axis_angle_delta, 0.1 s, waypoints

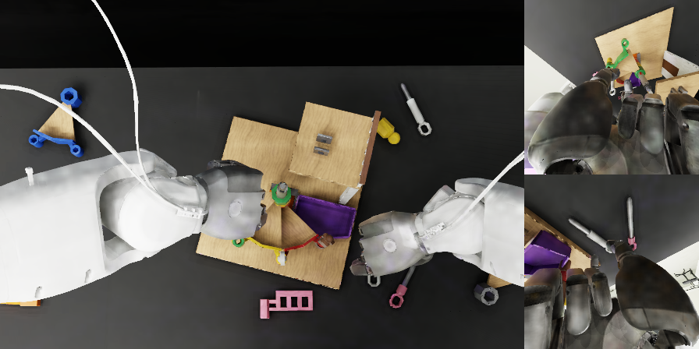R 321 -159 40, 0 0 -100, -1 -100 0, 30, tips -50 -75 196, -46 -113 196, -26 -77 96, -8 -80 90, 10 -86 79. L 375 80 217, 23 8 -97, 26 -97 -2, 18, tips -45 82 192, -43 107 191, -25 79 99, -6 81 93, 14 87 84. Camera 260 33 1030, 20 0 -98, 2 -100 0

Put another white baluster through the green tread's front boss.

right position: 0.2 -0.1 -0.5; rotation: -0.85 0.40 0.33 0.3; gripper: 3.1; thumb: 0.0 -0.1 0.0; index: 0.1 0.1 0.0; ring: 0.0 0.0 0.0; little: 0.0 0.0 0.0
left position: 0.0 0.0 -0.1; rotation: 0.98 -0.10 -0.16 0.5; gripper: 2.0; thumb: 0.0 0.0 0.0; index: 0.1 -0.2 -0.1; middle: 0.0 0.0 0.0
